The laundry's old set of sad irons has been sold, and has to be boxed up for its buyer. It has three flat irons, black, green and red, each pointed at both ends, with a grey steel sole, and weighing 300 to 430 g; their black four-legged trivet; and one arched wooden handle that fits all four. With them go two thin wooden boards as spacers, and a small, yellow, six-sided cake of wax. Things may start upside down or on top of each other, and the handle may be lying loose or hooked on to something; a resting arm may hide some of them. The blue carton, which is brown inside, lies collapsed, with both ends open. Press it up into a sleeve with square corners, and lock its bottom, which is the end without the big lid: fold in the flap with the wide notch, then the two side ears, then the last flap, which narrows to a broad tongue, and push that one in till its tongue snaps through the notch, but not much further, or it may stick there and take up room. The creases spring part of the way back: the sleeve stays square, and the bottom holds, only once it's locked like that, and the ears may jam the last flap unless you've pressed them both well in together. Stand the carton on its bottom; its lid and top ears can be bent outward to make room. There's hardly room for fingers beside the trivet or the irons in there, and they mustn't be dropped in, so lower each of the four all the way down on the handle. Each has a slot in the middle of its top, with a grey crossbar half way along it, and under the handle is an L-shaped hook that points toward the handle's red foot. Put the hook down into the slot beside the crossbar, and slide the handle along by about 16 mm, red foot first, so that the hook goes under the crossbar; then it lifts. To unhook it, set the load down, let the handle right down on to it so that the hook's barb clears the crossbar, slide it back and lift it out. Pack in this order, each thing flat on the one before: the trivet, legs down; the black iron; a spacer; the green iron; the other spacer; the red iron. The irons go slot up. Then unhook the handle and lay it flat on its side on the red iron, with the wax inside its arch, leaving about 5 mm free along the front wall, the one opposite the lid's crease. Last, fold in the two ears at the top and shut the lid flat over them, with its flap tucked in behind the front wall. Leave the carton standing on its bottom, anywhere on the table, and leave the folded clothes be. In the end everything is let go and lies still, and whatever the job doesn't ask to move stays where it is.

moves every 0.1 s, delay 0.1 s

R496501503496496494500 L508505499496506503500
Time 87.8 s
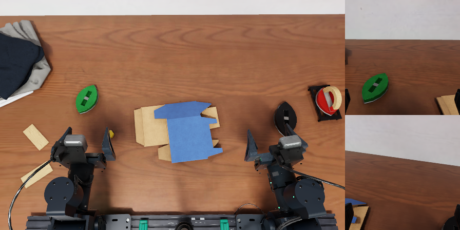C570 R562655298488510599599491513096 L446656298501513599600498500095

R492501505491492489500 L516510498493513507500
R489498507489487485500 L524513497491519509500
R485488508491484484500 L528509496492523510500
R482487508492481483500 L531504495494525510500
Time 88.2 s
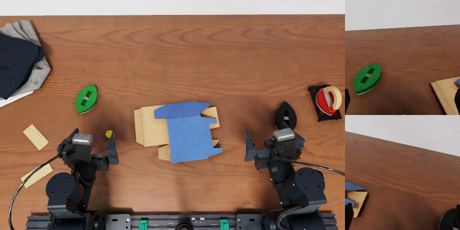C570 R562659300485524596597484519096 L450662297510524597599502489095

R480489507492479483500 L532500495495526510500
R481489508492478484500 L533499495496527510500
R481488508493477485500 L532501495497527509500
R480487509494476486500 L532501495498528508500
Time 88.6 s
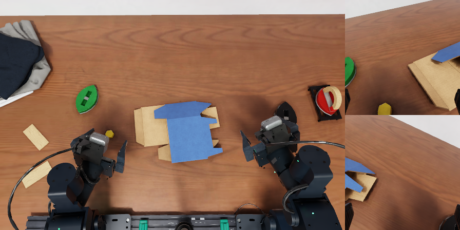C570 R557660302474543587588473539096 L458668296530536588593507465095

R480487509494476487500 L533500495499529507500
R480487510495475489500 L534498496500529506495
R481486511495475490500 L534498496501529506495
R481487511495474491500 L535499496501530504500
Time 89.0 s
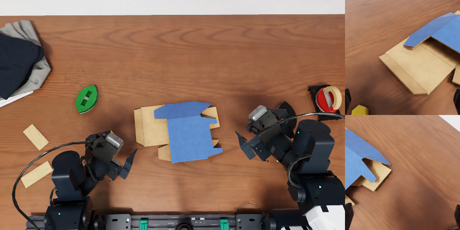C570 R553661305463559572573470562096 L467674294549546574581508442092

R480486512496473493500 L535499496502530503500
R480487512497473495495 L535500496502530501500
R479486513497472497495 L536500496502530500500
R478487513497472499500 L536501496502529498500
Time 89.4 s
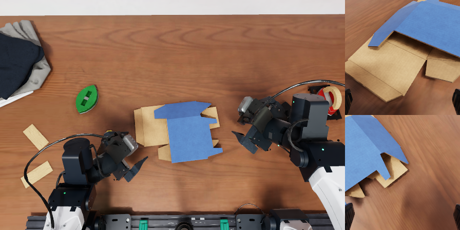C570 R548662307453572552553476581093 L476679291565552554561505421091

R477487514497471502500 L537502496503529496500
R477487514498471505500 L538504496503529494500
R476488514498472507500 L538504495502529493500
R475488514499473510500 L537504495502527491495
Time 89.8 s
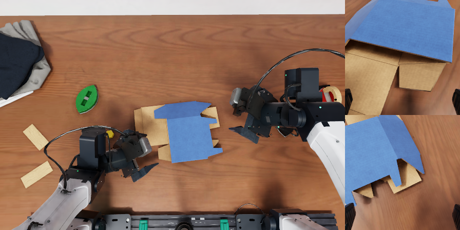C570 R543662311443577528530488594092 L486685289579553532537500407091

R476487514499475512500 L534502496503524490495
R480487512501480511500 L527498497502518491500
R479488513502482514500 L517493498503511493500
R479488512502483515500 L510490501504507494500
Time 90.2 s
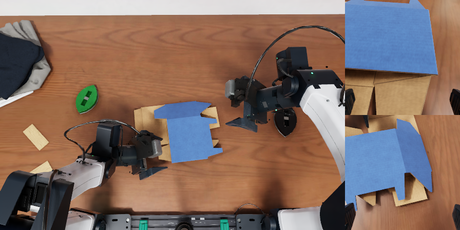C570 R539662314434574509510496599092 L495689287586549514518496402086

R479490511501485515500 L507490502503505496500
R480490510502488514495 L506492502502504497500
R482488509502490514495 L506492503503503497500
R482489508502491513500 L506493502502503497500
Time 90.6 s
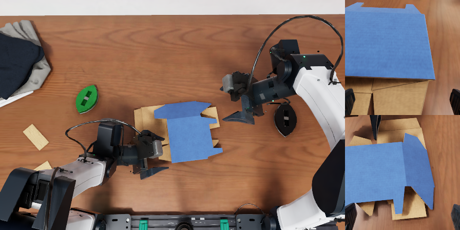C570 R535662317426567498498500600089 L496688287588547512515497401086

R483490508501492513500 L504494502502503497500
R483491507501493513500 L503496501
R484491507501494512500 L501498500
R487491505502495509500
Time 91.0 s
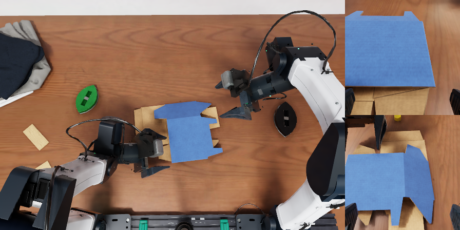C570 R532661319421560492491501600087 L497687288589544511513498401086

R489491504502497507500
R491491503502498506500
R492492503501498505500
R492493503501498505500
